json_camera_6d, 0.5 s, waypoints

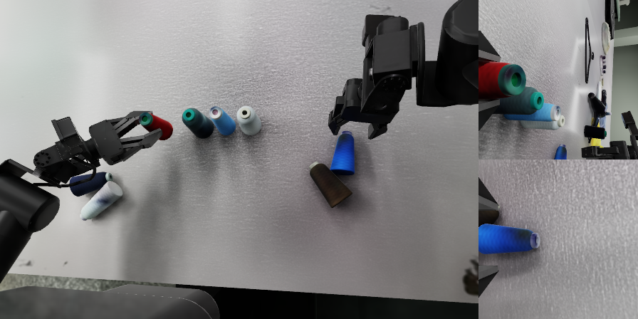R 223 -59 579, 11 38 92, 98 13 -17, 58. L -195 -76 661, 86 -43 29, 49 85 -19, 39. Camera 698, -17 -16 -97
{"right": {"position": [0.223, -0.059, 0.579], "rotation": [0.184, -0.917, 0.354, 0.977, 0.131, -0.168], "gripper": 0.058}, "left": {"position": [-0.195, -0.076, 0.661], "rotation": [0.161, -0.307, -0.938, 0.488, 0.851, -0.195], "gripper": 0.039}}

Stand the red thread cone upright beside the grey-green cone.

{"right": {"position": [0.225, -0.057, 0.585], "rotation": [0.207, -0.907, 0.367, 0.971, 0.146, -0.187], "gripper": 0.060}, "left": {"position": [-0.180, -0.081, 0.673], "rotation": [0.131, -0.330, -0.935, 0.505, 0.834, -0.224], "gripper": 0.000}}
